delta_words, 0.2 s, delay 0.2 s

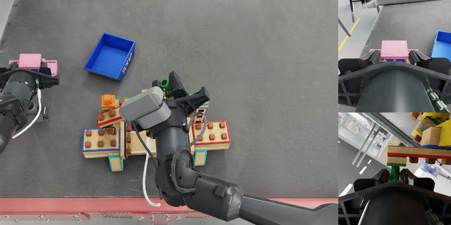R 12 544 352, -7 19 98, -82 55 -16, 18. L -338 689 487, -14 48 86, 99 11 10, 52. Camera 840, 3 88 47, 100 -3 0

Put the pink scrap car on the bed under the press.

R left 12 up 11 near 2 tipaway 1 ccw 4 tipleft 1 close 2 L left 6 up 6 near 11 ccw 3 close 3
